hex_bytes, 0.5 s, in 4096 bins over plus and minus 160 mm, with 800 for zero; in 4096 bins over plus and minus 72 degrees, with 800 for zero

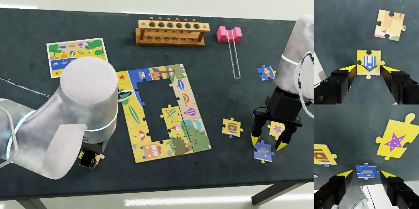R 453 824 360, -8 86 -50, 99 0 -16, 65. L -43 837 305, 0 100 0, 32 -1 95, 56. Camera 850, 13 86 49, 99 -15 0

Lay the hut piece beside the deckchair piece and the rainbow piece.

8008008008008008003A57F97FB8008008008007AB
